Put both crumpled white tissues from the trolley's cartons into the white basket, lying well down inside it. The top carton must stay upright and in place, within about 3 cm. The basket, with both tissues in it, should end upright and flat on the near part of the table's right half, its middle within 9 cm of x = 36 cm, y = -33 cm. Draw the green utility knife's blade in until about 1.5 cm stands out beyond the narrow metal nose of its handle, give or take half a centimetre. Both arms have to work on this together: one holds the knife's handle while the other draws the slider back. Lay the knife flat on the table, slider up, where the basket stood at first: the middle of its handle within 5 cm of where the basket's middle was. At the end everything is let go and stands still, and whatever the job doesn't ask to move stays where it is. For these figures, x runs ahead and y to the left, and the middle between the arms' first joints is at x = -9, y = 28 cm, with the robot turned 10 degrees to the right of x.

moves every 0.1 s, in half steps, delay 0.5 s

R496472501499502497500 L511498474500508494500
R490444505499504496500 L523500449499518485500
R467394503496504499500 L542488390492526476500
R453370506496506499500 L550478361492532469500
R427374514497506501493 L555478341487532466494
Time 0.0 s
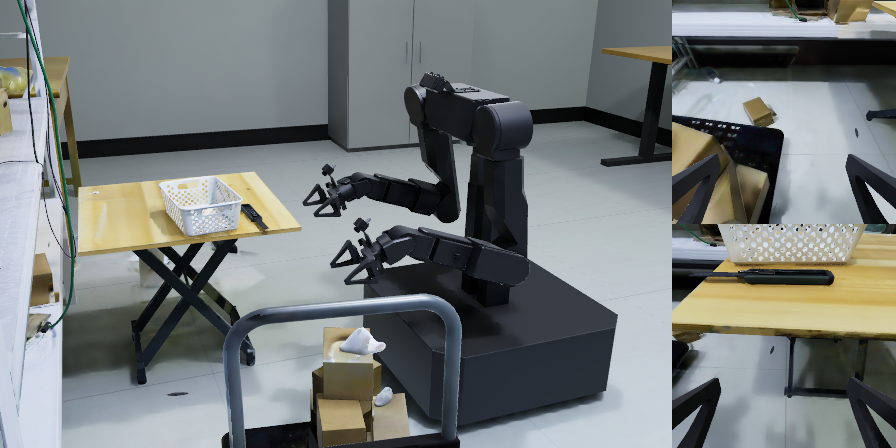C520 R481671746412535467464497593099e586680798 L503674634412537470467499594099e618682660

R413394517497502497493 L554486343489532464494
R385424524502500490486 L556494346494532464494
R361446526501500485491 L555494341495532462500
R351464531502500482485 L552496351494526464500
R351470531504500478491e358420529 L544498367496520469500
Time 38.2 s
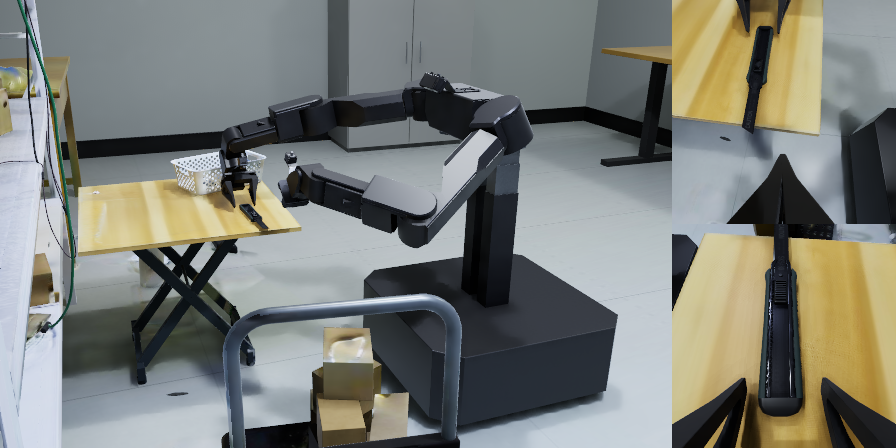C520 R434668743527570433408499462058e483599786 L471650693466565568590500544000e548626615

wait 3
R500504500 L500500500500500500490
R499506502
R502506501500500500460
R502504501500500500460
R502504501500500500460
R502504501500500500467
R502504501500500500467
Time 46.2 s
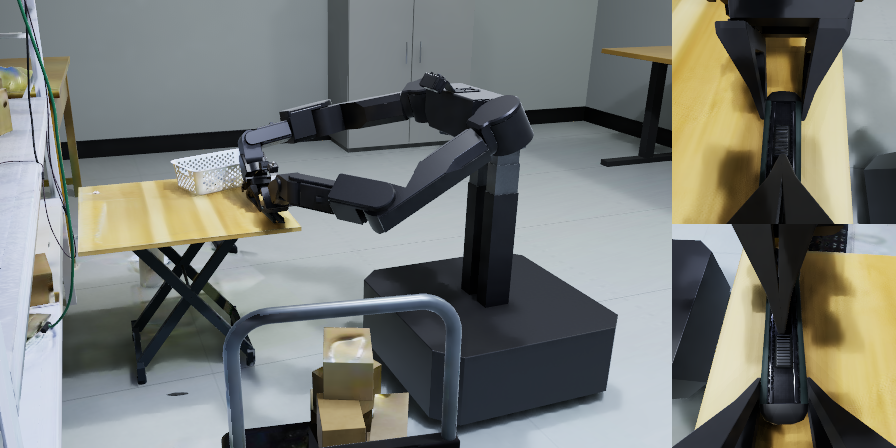C520 R451669740528569434408500461034e490605807 L455667731467566567590501543000e529631649

R485448501497510501490 L543442411507500505500
R471450492492516504490 L557440401507500505500
R446466485494530504490e498470495 L558446410507500505500
R428476482495546502490e496474492 L555456424507500505500
R412482492503552503490 L543464452507502505500
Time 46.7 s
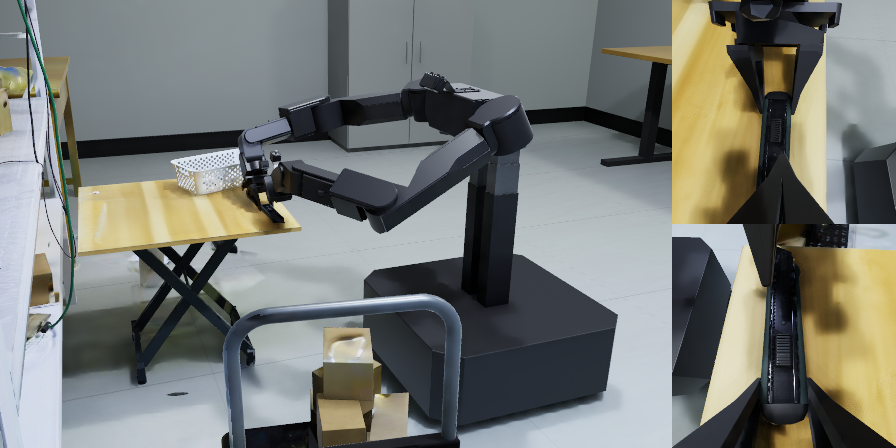C520 R451669742528571436408502462034e489601807 L459658727469567567591500542000e531629643

R414482486499556502490 L532466465508502503500
R411480481497556503490 L516474485508500501500
R419476471495552502490 L508480496508500503500e510512495
R436482466495544502490 L506484502508502503500e506512500
R449480454493536502490e495520485 L504486506508502503500
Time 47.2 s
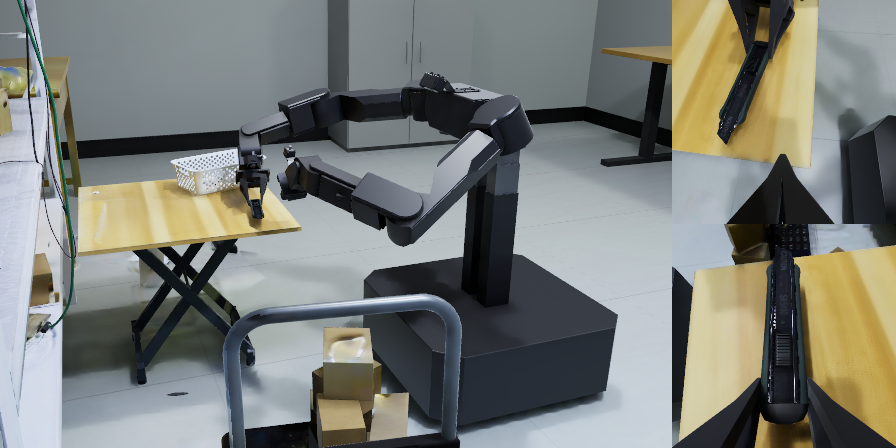C520 R440664738510571430401502488034e489597807 L470649705467567566590501543000e542629624

R470486447492524499490e493522483 L502486505506500502500
R479486446487516502490 L501484504
R488502462489508502490 L502488505
R494518468489504500490 L503494503
R501528475494500500490 L503496503
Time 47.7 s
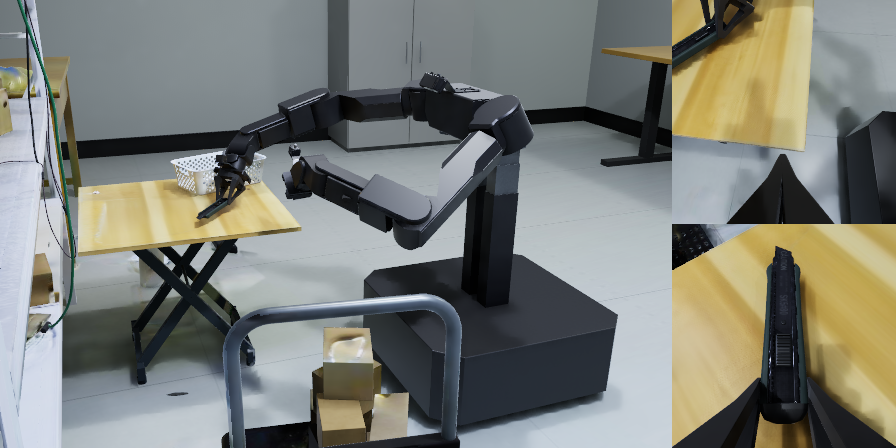C520 R417664739472574439408498540034e489598806 L473647701467567567590501543000e546629620

R496522482 L501498503
R497510486496500501525
R500506489496500499525
R502504488496500499523
R509504482496498499506
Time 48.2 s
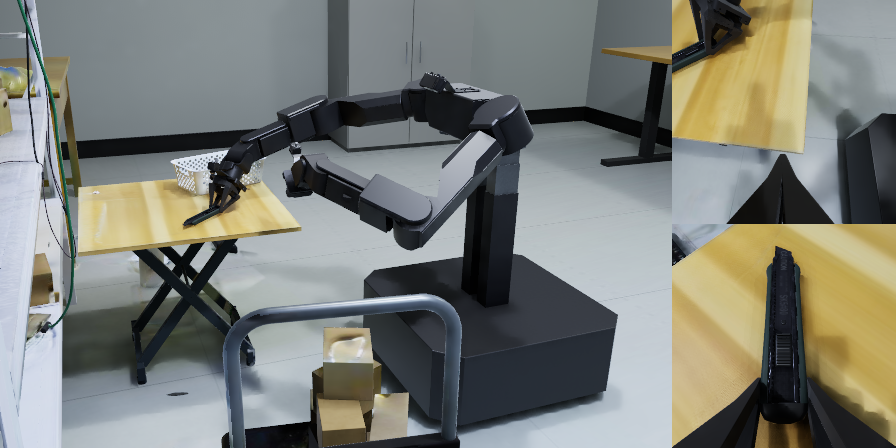C520 R413668734465572440414500550034e488602802 L473646702467565568590501543000e546630620

R509504480
R509504480
R509504482
R508496484
R508488484
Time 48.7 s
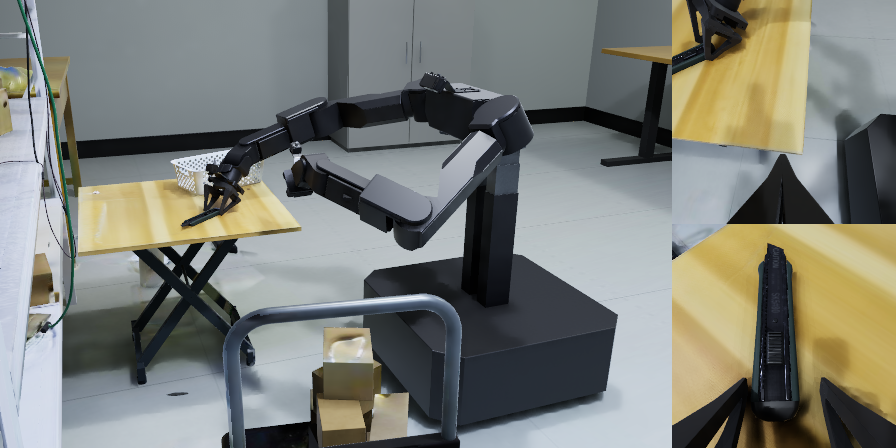C520 R411669734463571440415499552057e487604801 L473646702467565568590501543000e546630620

R508466484
R507446486
R506414494495496502500
R500390513494498504500
R493378542495504509500
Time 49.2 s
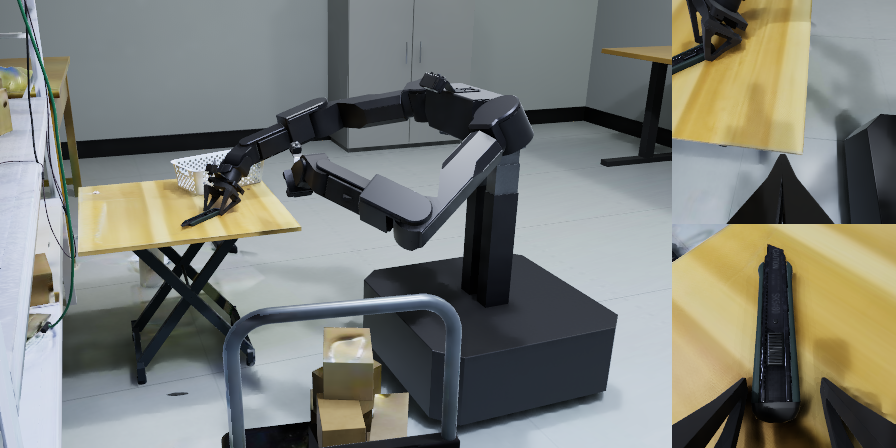C520 R411669734463571440415499552057e487604801 L473646702467565568590501543000e546630620

R498384552495504509500e529466572
R507408539494502506500e527478561
R504422525492502505500
R501450515
R491456512495502507500
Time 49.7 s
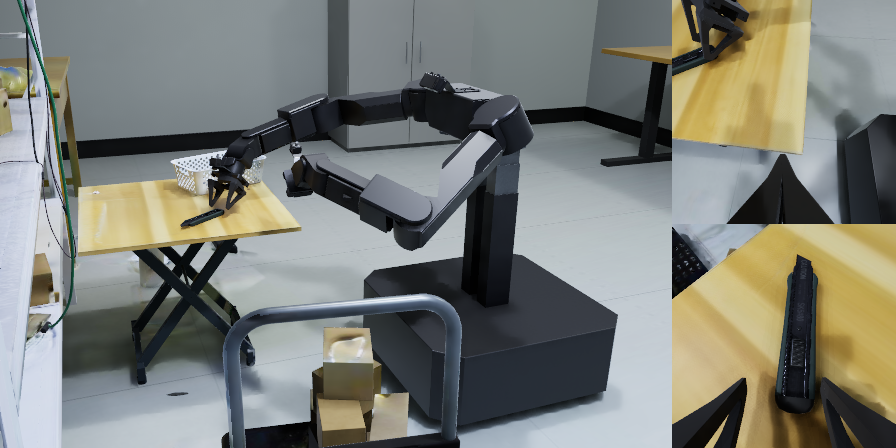C520 R416662732468573440413502549058e488601804 L473646702467565568590501543000e546630620

R488458510495502507500
R488460510495502507500
R486460514495504507500
R486460514496504505500
R490468511
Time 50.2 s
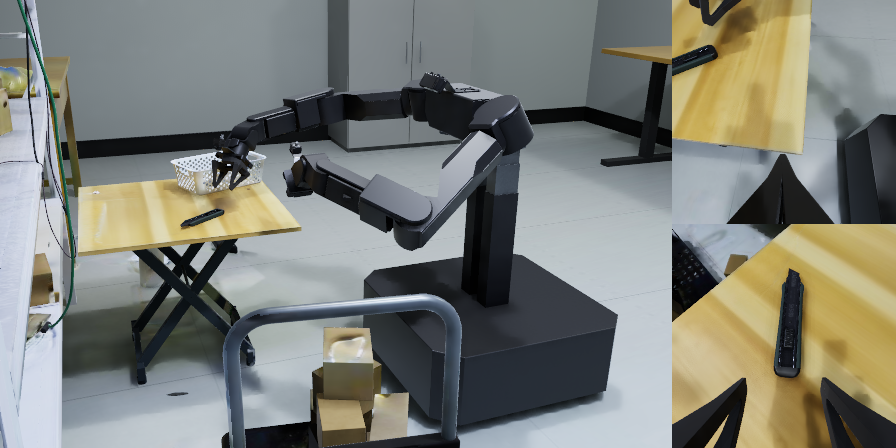C520 R419651738468573440413502550058e492597814 L473646702467565568590501543000e546630620

R495482502
R497494501
hold
hold
hold
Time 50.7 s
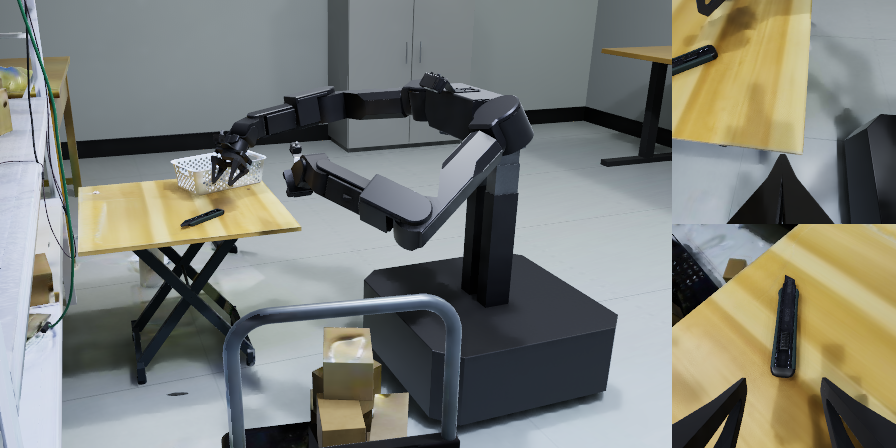C520 R418648739466572439414501550058e493596815 L473646702467565568590501543000e546630620

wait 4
L500500500500500500540
L500500500500500500540
L500500500500500500540
L500500500500500500528
L500500500500500500515
L500500500500500500506
hold
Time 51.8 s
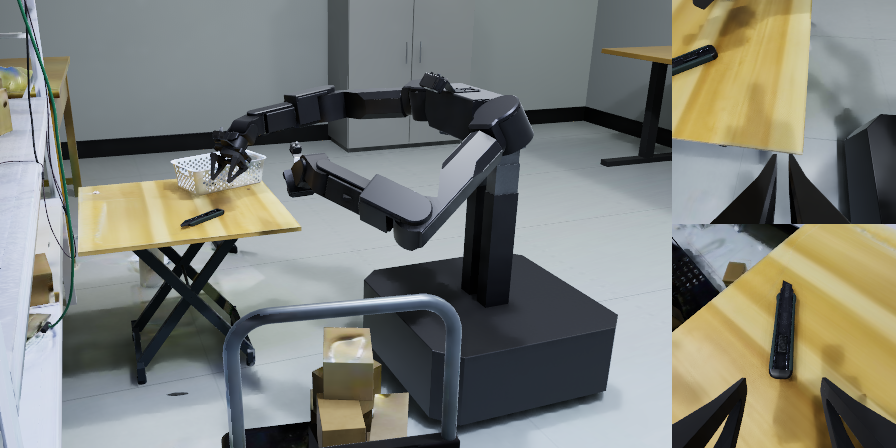C520 R417646739465571439414501550058e493595815 L473646702467565568590501543019e546630620

hold
hold
hold
hold
hold
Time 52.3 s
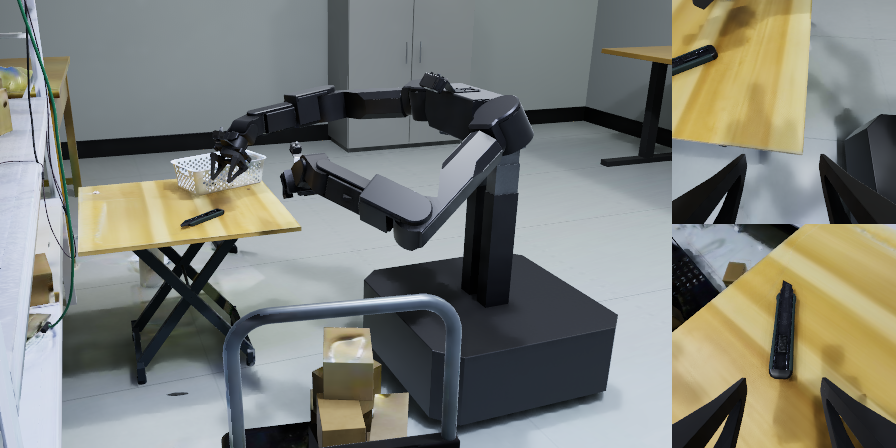C520 R417646739465571439414501551058e493595815 L473646702467565568590501543057e546630620

hold
hold
hold
hold
hold
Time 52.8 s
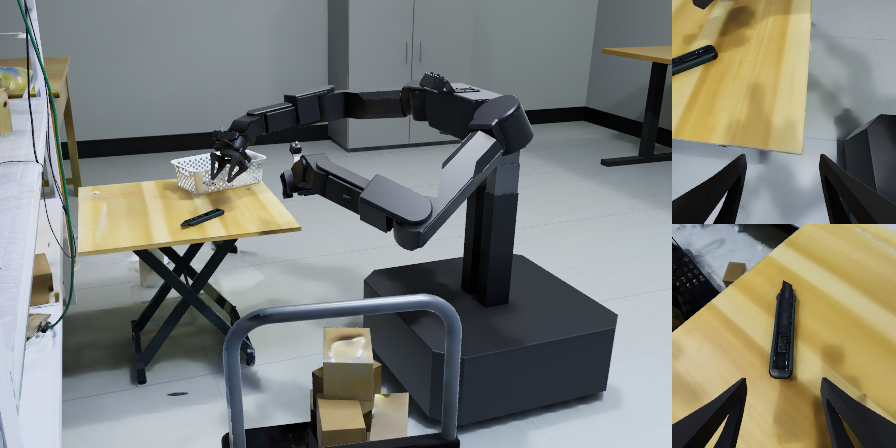C520 R417646739465571439414501551058e493595815 L473646702467565568590501543057e546630620

hold
hold
hold
hold
hold
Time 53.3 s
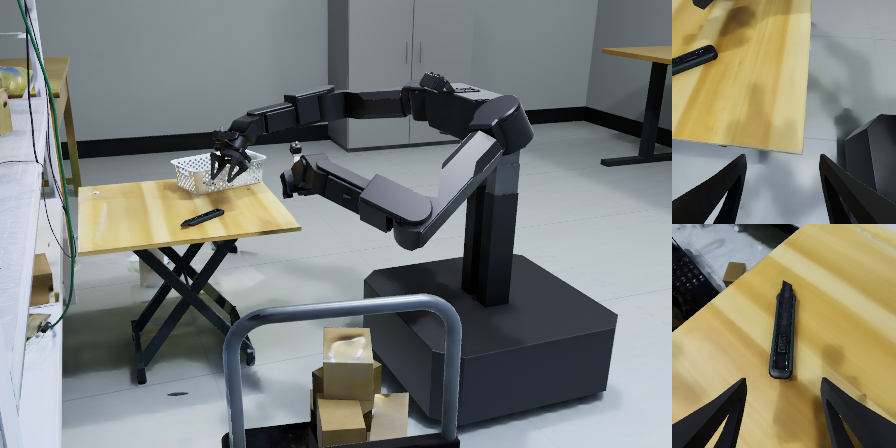C520 R417646739465571439414501551058e493595815 L473646702467565568590501543057e546630620

done
